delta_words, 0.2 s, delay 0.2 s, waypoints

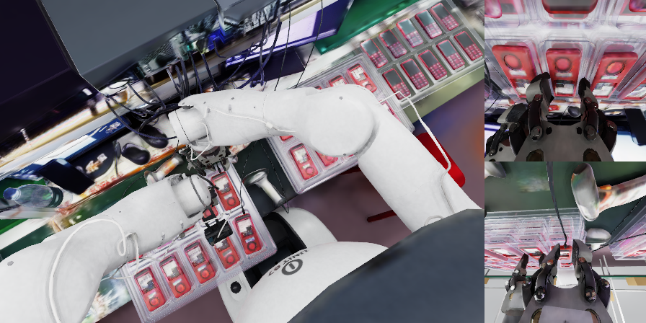R -73 819 142, 12 96 -24, 90 0 44, 22. L -121 828 35, 1 100 1, -87 2 -49, 50. Camera 849, 0 98 19, 100 0 0

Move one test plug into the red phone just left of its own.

R down 2 near 2 cw 1 close 1 L down 4 near 2 tipaway 0 open 1
